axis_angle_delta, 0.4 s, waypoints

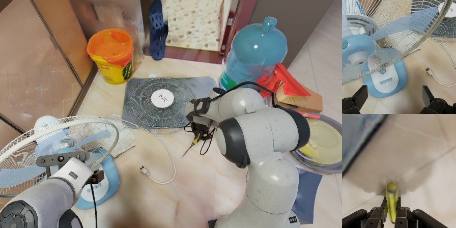R 467 -190 15, -21 22 -95, -80 -60 3, 17. L 244 286 395, 48 1 -88, -1 -100 -2, 88. Camera 19 33 1080, 51 -8 -86, -16 -99 0

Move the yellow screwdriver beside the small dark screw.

right position: -0.3 0.0 0.2; rotation: 0.00 0.03 1.00 0.4; gripper: 0.0
